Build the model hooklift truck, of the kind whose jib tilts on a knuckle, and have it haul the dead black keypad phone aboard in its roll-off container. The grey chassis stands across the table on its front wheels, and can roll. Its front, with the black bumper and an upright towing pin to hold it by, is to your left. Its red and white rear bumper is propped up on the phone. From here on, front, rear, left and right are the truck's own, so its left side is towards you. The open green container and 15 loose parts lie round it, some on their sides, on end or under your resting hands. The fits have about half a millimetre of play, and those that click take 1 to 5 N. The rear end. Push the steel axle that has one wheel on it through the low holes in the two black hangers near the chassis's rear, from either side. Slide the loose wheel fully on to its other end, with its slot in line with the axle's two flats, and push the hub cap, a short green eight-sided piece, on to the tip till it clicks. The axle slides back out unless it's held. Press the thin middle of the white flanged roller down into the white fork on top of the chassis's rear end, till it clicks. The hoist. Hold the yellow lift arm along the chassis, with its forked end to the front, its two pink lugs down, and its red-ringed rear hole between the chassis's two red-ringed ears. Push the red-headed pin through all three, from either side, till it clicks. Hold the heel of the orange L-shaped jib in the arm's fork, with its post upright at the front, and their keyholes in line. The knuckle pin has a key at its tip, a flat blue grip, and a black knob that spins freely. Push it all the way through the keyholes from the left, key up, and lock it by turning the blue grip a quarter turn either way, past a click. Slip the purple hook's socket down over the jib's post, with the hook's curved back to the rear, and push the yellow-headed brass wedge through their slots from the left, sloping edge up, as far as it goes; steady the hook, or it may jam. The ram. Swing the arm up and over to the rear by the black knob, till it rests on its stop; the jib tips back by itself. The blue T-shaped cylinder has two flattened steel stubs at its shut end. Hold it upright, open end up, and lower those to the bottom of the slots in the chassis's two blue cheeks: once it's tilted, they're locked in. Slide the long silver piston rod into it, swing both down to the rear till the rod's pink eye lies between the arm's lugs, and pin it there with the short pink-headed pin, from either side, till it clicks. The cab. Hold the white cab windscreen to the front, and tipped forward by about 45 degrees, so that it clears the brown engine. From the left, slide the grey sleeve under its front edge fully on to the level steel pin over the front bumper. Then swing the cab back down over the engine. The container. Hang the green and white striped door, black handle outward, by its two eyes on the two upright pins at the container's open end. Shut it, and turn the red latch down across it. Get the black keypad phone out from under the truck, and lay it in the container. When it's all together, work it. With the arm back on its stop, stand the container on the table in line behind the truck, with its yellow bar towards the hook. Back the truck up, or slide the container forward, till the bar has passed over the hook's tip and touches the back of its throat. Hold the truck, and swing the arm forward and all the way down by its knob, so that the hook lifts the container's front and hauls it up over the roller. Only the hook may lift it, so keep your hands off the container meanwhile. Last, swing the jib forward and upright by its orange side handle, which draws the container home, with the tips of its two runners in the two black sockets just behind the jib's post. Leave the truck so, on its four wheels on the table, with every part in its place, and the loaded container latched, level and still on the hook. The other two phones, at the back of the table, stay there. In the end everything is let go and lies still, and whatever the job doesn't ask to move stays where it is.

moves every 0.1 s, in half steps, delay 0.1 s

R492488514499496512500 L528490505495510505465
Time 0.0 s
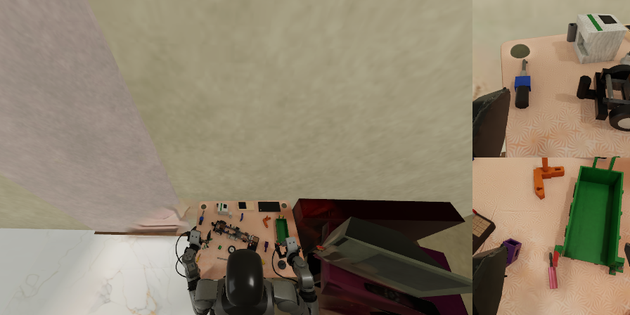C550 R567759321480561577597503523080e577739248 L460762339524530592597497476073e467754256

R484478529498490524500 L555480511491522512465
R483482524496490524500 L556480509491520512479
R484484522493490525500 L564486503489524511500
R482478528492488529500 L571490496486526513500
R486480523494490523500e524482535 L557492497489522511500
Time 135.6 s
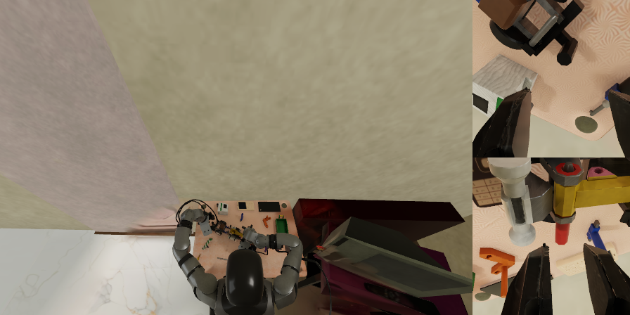C550 R521766337501592539409485538022e566714306 L466767351524595523407529477051e448709302

Re497484505 L448518515524530527500
L446522516523530531500
R501502496 L449524513519528530500
L454522510517522527500
L459518507515518523500
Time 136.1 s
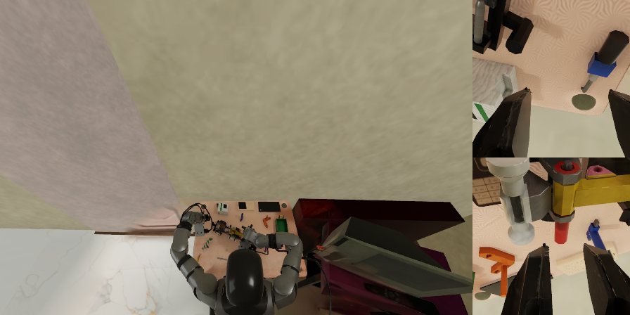C550 R521766337501592539409485538022e565713307 L457770355514593534401514500051e446709301

L469516506512514518500
L472514505508512517500
L474514503507510514500
L474514503507510514500
L474514503507510514500
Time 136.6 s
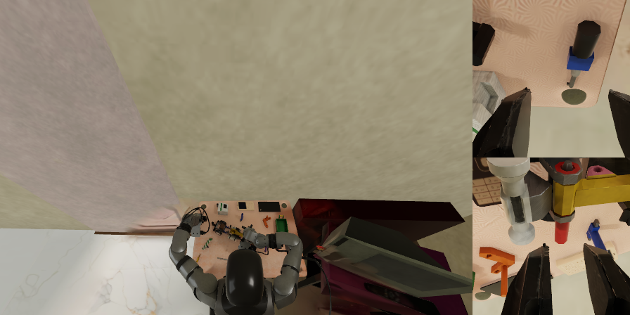C550 R521766337501592539409485538022e565712307 L453773356509591540401505511051e445710300

L474512503507508514500
L479508501503506511500
L484506498502504509500
L486504498500502506500
L488504499
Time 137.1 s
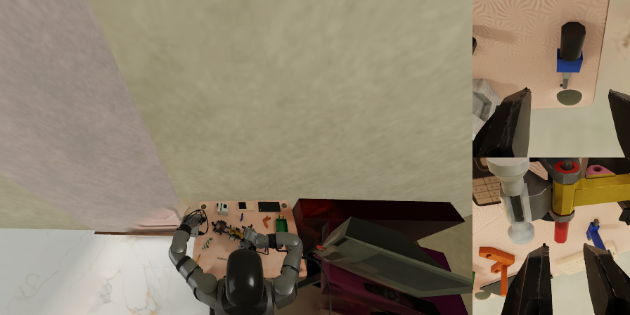C550 R521766337501592539409485538022e565712307 L452774357507591542401502514051e445710299

L488504497
L490504497
L490502497
L492502498
hold
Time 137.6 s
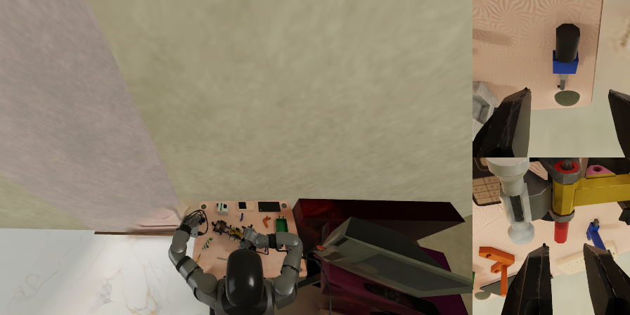C550 R521766337501592539409485538022e565712307 L451774356506591542401500514051e445710299

hold
hold
hold
L500518506500500500485
L501530513498500499485
L500534515500498500492
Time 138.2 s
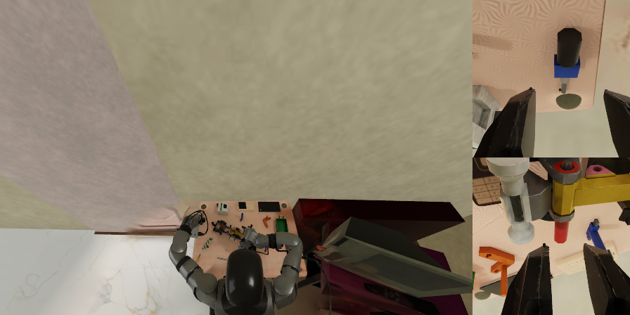C550 R521766337501592539409485538022e565712307 L452778357507591541401501516038e446711300

L492526514
L495520511
L497516510
L496514507
L496516507
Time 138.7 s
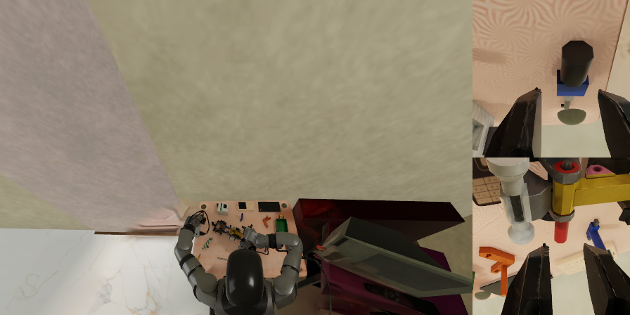C550 R521766337501592539409485538022e565712307 L452783359507591541401500515037e450716303

L495514509
L494514509
L492510506
L493506502
L494502500
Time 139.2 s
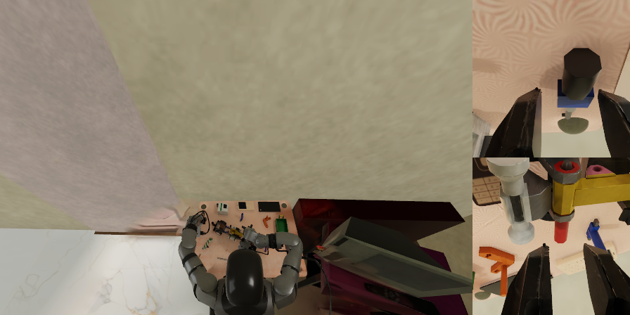C550 R521766337501592539409485538022e565712307 L452785361506591541401500514037e452718304

hold
hold
R478482513508492508518 L498502499498500501463
R456464523516486517518 L498502499498500501463
R457466522514488516510 L498500499498500501478
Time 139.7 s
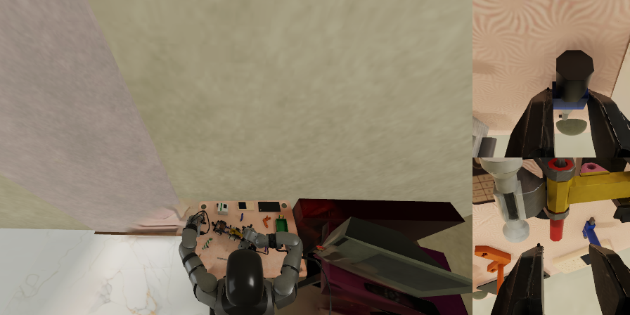C550 R519764338496591542408480535039e565712307 L452785361506591541401500514022e453718304

R451466522518484517500 L499500498500500500479
R439462525521480520500 L501500498500500500479
R432456529526476526500 L507472498501502496490
R430456529526476528500 L511446497504500493490
R431458527526476526500 L532444490510504478490
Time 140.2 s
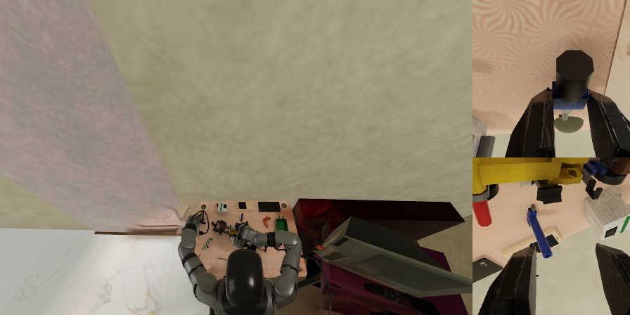C550 R505755343473580553410459516040e563711308 L449780359506591542401500514022e449716301

R432460523526476526500 L558456485516506465490
R434464522528476526500 L569464483522508458490
R437468518528476526500 L573460484522508456490
R440480515526476526500 L572456488525508455490
R445490512527476524500 L573452489525508453490
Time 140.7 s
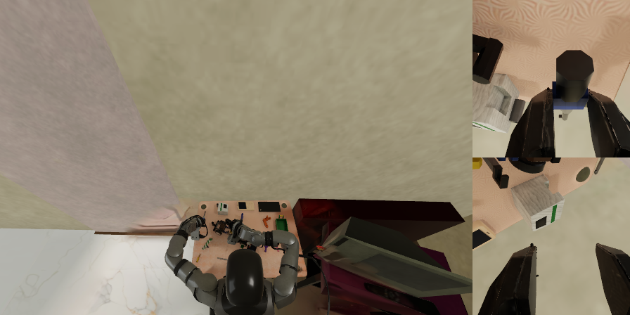C550 R491749347448561560419441491040e561713308 L459775353530581551405524519022e440712293

R465496507519484513500 L570450488525508453490
R484498504511492505500 L567448489523508452490
R496498501 L563446488523508452490
R496498501 L561446488523508452490
L543458495517504467490
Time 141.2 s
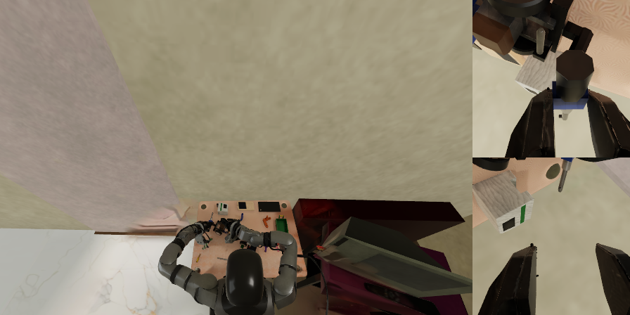C550 R488749348443556560422439483040e560715308 L471768348555560557417548529022e436712287

L536460497516504471490
L533462494514504473490
L531464492514504471490
L523470498510502480490
L518472501509500482490
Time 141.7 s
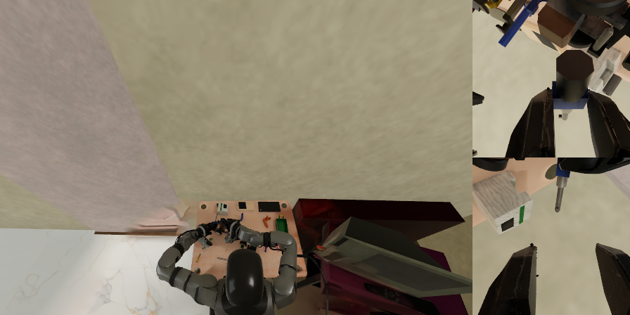C550 R488749348443555561423439483040e559715308 L477764346566547559427558535022e435713284

L519474499509502484490
L517474498509502482490
L517474498509502484490
L517476498507500483490
L519476499507500483490
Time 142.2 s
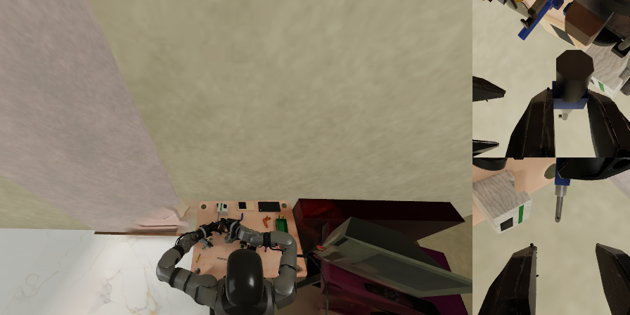C550 R488749348443555561423439483040e559715308 L479762344571539559433563539022e435713284

L515478500506500485490
L510482503505500489490
L507484504504500493490
L505486505503498495490
L503486505
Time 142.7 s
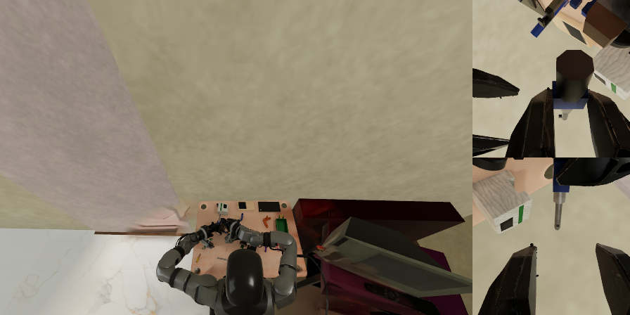C550 R488749348443555561423439483040e559715308 L481761344573536559436565540022e435714283

L503486505
L501490504
L499494504
hold
hold
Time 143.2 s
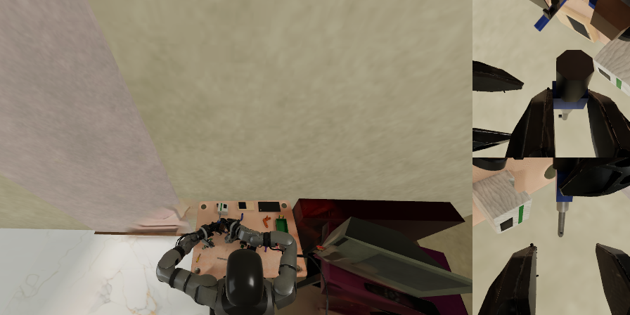C550 R488749348443555561423439483040e559715308 L481760345573533560437566540022e435714283

hold
hold
R491510512498500501481
R482516520498500501481
R481520526496502499489
R487518524
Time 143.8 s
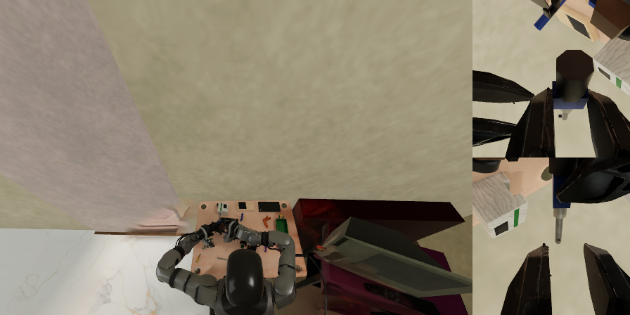C550 R485751350442555560423439482022e556716309 L481760345573533560436566540022e435714283

R491512518
R494510515
R492510512
R492510512
R492510512
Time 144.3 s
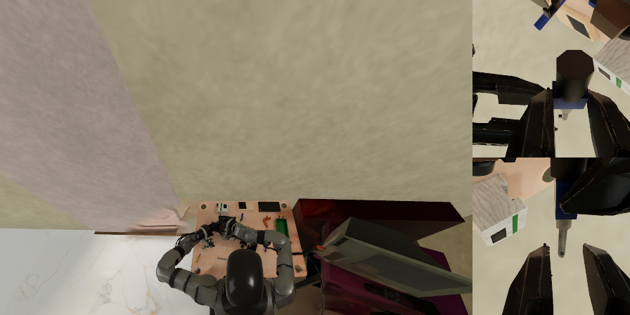C550 R482753353442555560423439483022e552717309 L481760345573533560436566540022e435714283

R492508512
R495506509
R498504506
hold
hold
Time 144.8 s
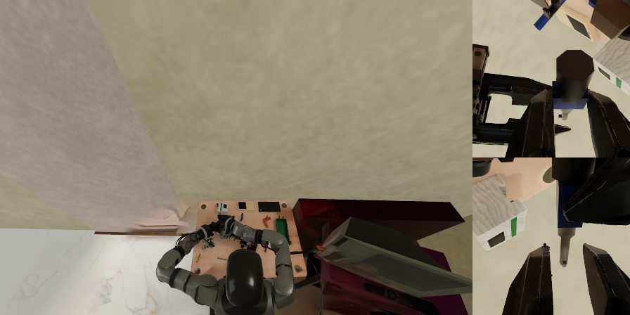C550 R481755355443555560423439483022e550717309 L481760345573533560436566540022e435714283

hold
hold
hold
hold
R500500500498500499479
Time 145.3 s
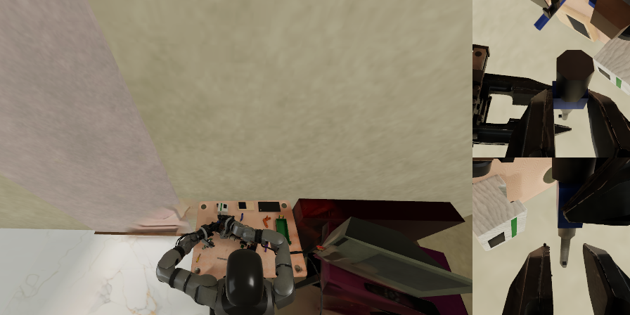C550 R481755355443556560423439483015e550717309 L481760345573533560436566540022e435714283

R500500500498500501479
R500500500499500502491
hold
hold
hold
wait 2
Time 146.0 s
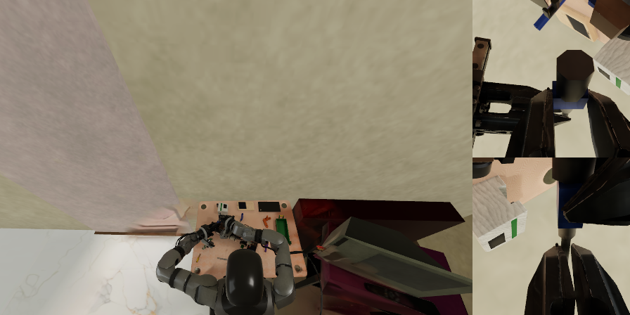C550 R481755355443556560423439483005e550717309 L481760345573534560436566540022e434714283

hold
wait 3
L500500500500500500514
L500500500500500500513
L500500500500500500510
hold
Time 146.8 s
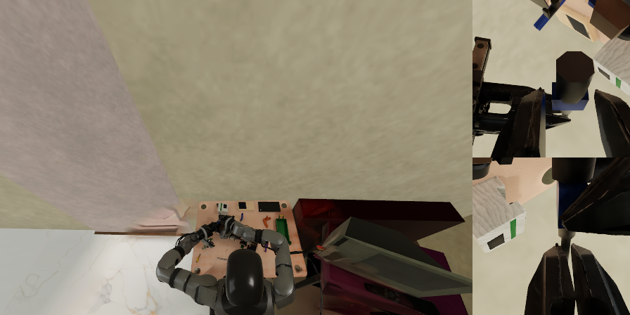C550 R481755355442556560423438484005e550717309 L481760345573533560436566540033e434713283

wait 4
L492498492
L483494485
R512506472496496493496 L477490477
R523514446493492488496 L474488474
R525518422490486485496 L472488472
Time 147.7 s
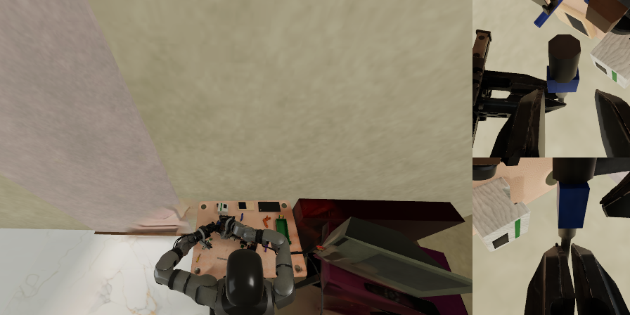C550 R484756350444561557421441485005e553717309 L476757341572533560436565541033e433711281

R512512441494488490496 L482494481
R511514443495486488496 L494500490
R517522436492486483496 L499504496
R524526428491484479496 L499506496
R523530421490480477496 L499506496
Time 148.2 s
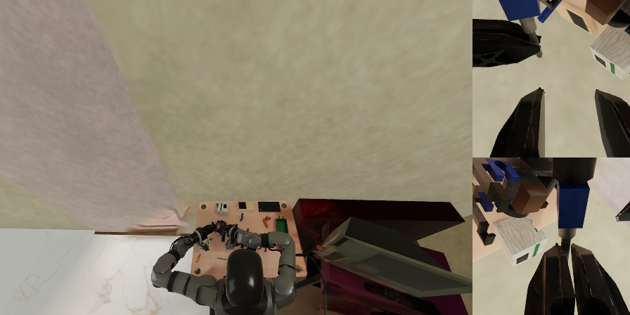C550 R488759338446569549416449481005e558716308 L475756340573533560437565541033e432709279

R526534420490478475496 L497506495
R523530432492480477496 L497506497
R524530434493476473496 L499504498
R528536433492474469496
R532540436491470464496
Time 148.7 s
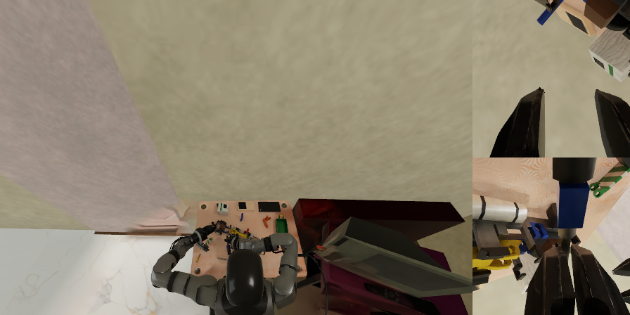C550 R494766323455581536412464470005e560714309 L475757339573533560437566541033e432709279

R532544442490470462496
R528544456491470462496
R528546466491470462496
R526544486494472461496
R521540497495474464496
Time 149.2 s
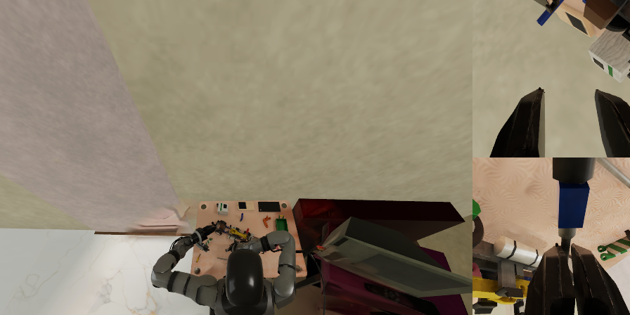C550 R498774316473593524415488449005e555711310 L475757339573533560437566540033e432709279

R516528500497484474496
R513522506496490482496
R506518508497492487495
R503516511499492489495
R503514511499494489495
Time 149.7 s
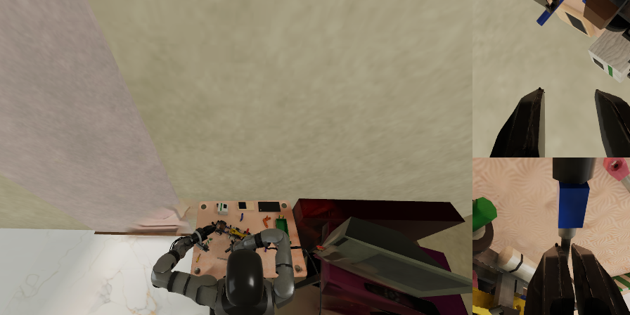C550 R499778317481596521419497442006e549709311 L475757339573533560437566540033e432709279

R505514512499494489495
R503514513499494489495
R506512510498496491495
R507508504497498495495
R506506500
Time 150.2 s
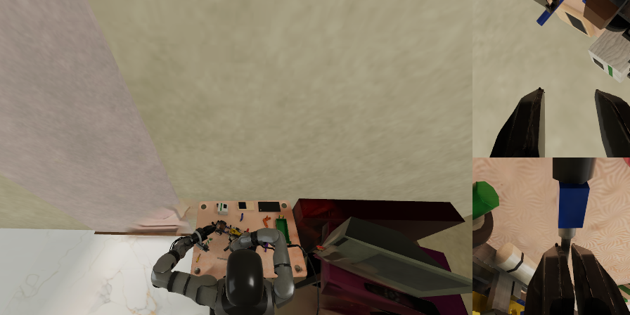C550 R499780319485597520421501438006e545709311 L475757339573533560437566540033e432709279

R505504497
R506504500
R506504500
R504502499
hold
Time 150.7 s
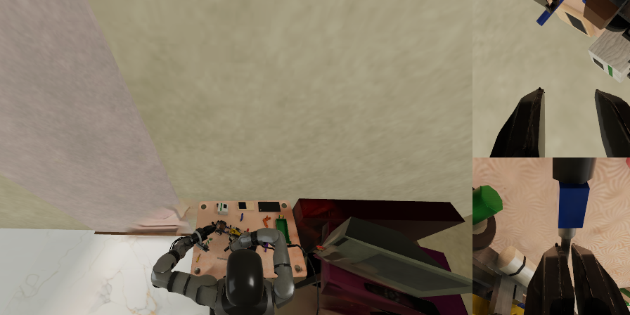C550 R499780319485597520421501438006e545709311 L475757339573533560437566540033e432709279

hold
hold
R502508501503500497495
R502516501504500493495
R501524502506500491495
R503526503506502491495
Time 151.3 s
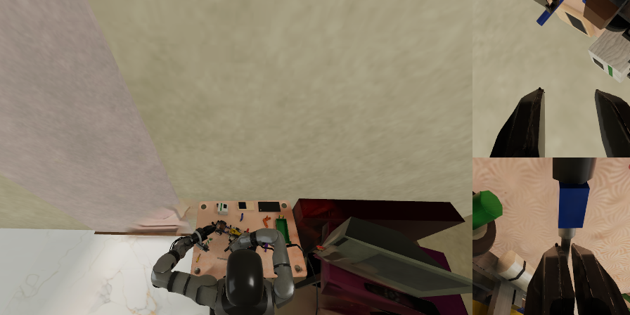C550 R499782319489597521421504438006e544710311 L475757339573533560437566540033e432709279

R505518503506502493495
R503508505
R501502502502500499514
R499502502502498501513
R499502502500498500510
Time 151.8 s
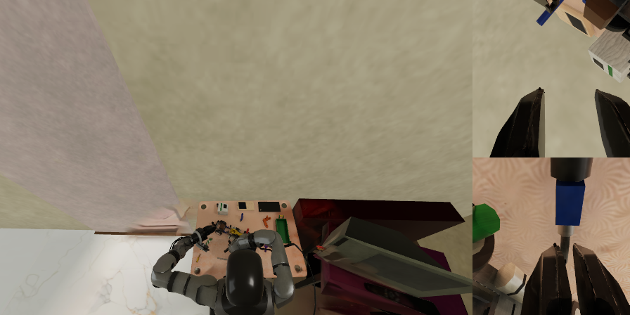C550 R500784319492597523421507439017e542711311 L475757339573533560437566540033e432709279

hold
hold
hold
hold
hold
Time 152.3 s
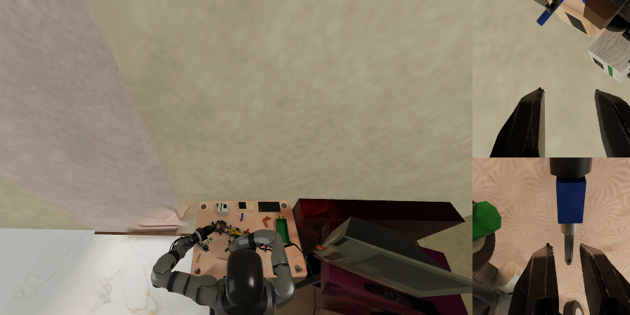C550 R500784319492597523421508439017e544709311 L475757339573533560437566540033e432709279

hold
R502480494
R505458489
R507438489491504510528
R507430489480510520528
R508438494474512526515
R502448492469510531500
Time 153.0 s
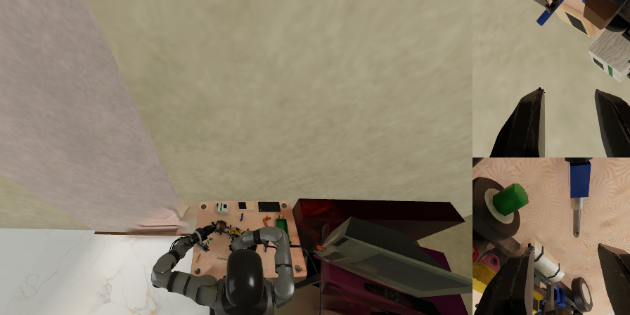C550 R503772320483597515418494443044e551704311 L475757339573533560437566540033e432709279

R503456497468512533500
R504458501469512531500
R505460505471514531500
R505464503468516533500
R507464506468518535500
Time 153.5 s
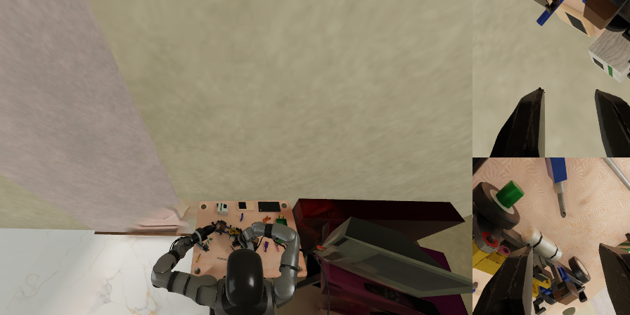C550 R506766321464593498417467455044e560701310 L475757339573533560437566540033e432709279

R507462506470518535500
R506460508470518535500
R506460510470518535500
R505462512470520535500
R509462513472522534500
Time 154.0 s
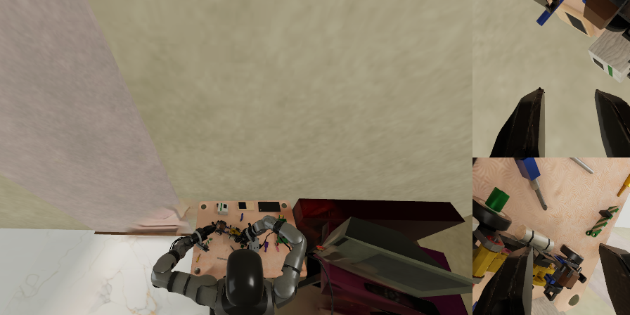C550 R509760323442580484423440476044e567702307 L475757339573533560437566540033e432709279

R509462513472524534500
R508462515472524536500
R508462517474524536500
R510462517474524536500
R511462520474526534500
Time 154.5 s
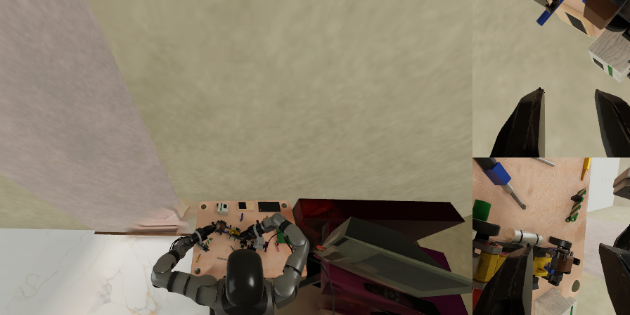C550 R512755325423561481438422502044e570706305 L475757339573533560437566540033e432709279

R511464520474528534500
R511464520476528535500
R513464522476528535500
R514466525476530535500
R514468525477530533500
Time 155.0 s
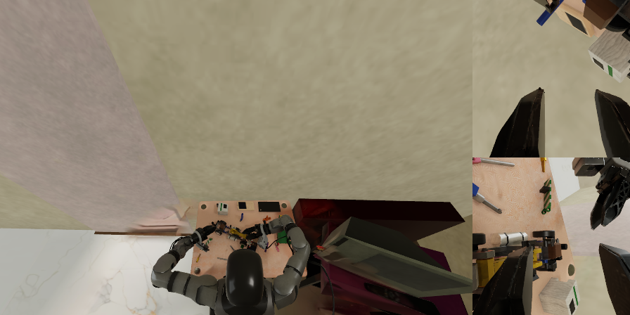C550 R516751328408537489462413532044e572712303 L475757339573533560437566540033e432709279

R513468522477530533500
R515470523477530533500
R517472523477532533500
R520474524477534531500
R518476524478534529500
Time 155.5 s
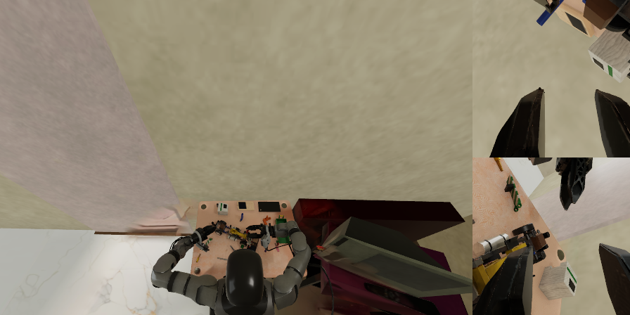C550 R520747331401516505489416554044e575716300 L475757339573533560437566540033e432709279

R520478524478534529500
R520480526478536529500
R522482527478536527500
R522486527478536527500
R522488525477536525500
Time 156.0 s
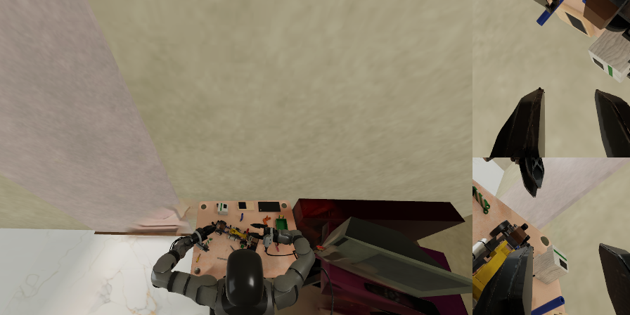C550 R523746334403501525516426566044e579718296 L475757339573533560437566540033e432709279

R524490525477538525500
R524492525477540525500
R522496525477540523500
R527496524476538520500
R527500524476538520500e519502474
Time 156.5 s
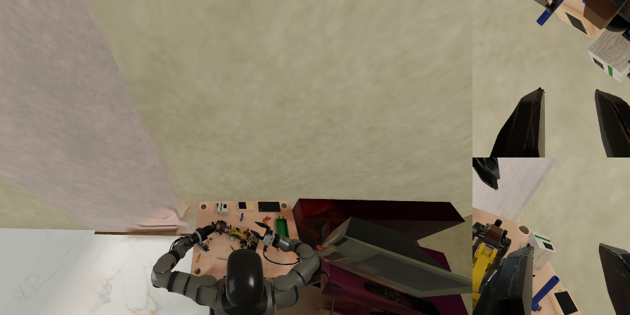C550 R528745338414492550545443569044e582718292 L475757339573533560437566540033e432709279

R527502522474540520500e517504476
R526500526476540520500
R526498526476540518500
R527508522474540518500
R528512520475540516500
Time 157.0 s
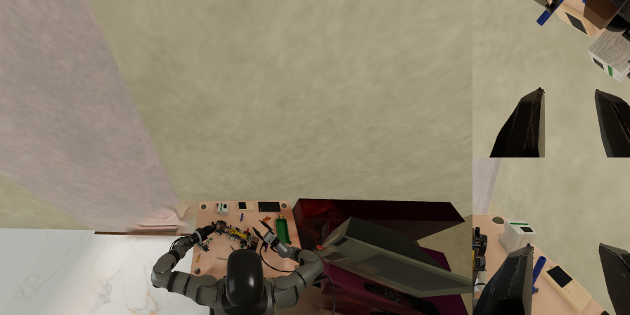C550 R533747342434493575572465560044e585718288 L475757339573533560437566540033e432709279

R528516518473540516500
R529518516473540516500
R529520516472540513500
R529522516472538513500
R527524516472538513500
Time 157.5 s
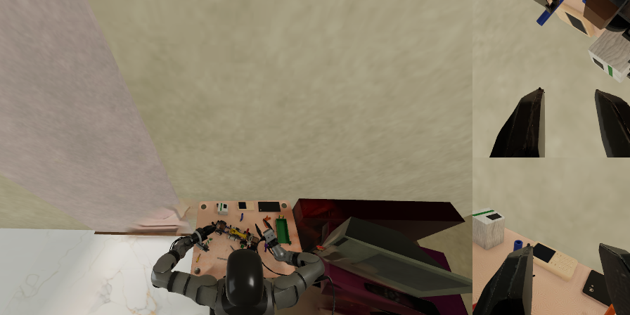C550 R538750345456503590588481544044e585719287 L475757339573533560437566540033e432709279

R527522516472538511500
R523524514472538511500
R525526515472538511500e496510501
R525528515472538511500e493514502
R527528516473538509500
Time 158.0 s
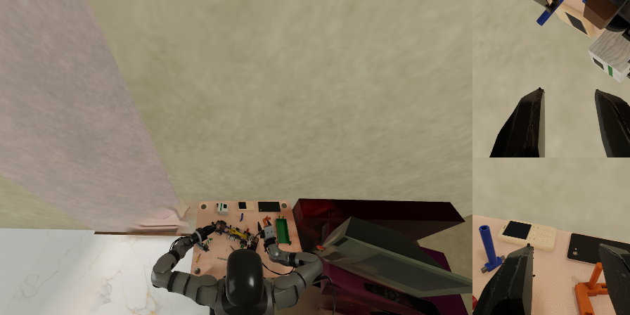C550 R544757349485521597599495516044e584720289 L475757339573533560437566540033e432709279

R523530514473536507500
R524532513473534507500
R524534513474532505500
R524534513476530504500
R520528512481524503500
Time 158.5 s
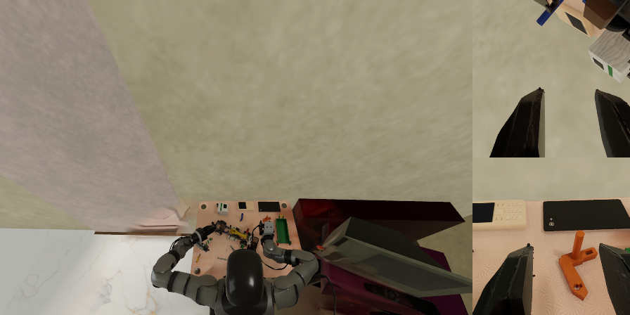C550 R549765351507540591600500493044e581723291 L475757339573533560437566540033e432709279

R514522508487518503500
R511516507491514502500
R509514506493510502500
R509512506493510502500
R507512506495508503500
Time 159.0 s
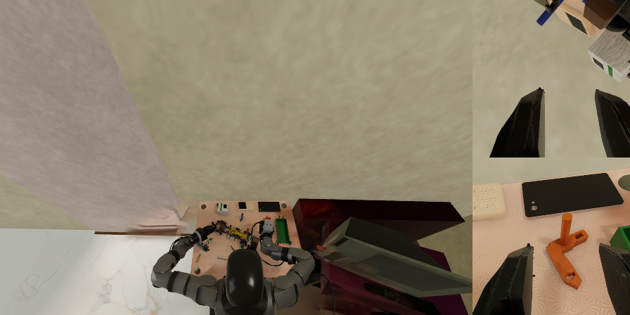C550 R551769352515546587599500483044e578724293 L475757339573533560437566540033e432709279

R505512505495508503500
R505508505496506501500
R503504503
hold
R499496504
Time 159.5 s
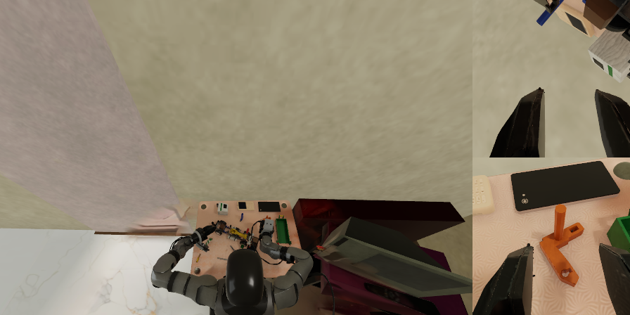C550 R552772352518549585598500480044e577725293 L475757339573533560437566540033e432709279

R497496503
R497494503
R498496501
hold
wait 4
R504508516502500501480
